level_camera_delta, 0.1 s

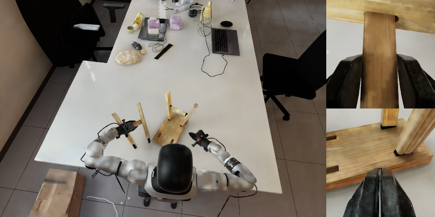R 181 960 412, -64 38 67, 72 1 69, 0. L -134 942 461, 66 47 59, 40 45 -80, 26. Camera 1057, 2 86 52, 100 -3 0

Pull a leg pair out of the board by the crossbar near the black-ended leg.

R510491513504514503500 L475516511484484496474
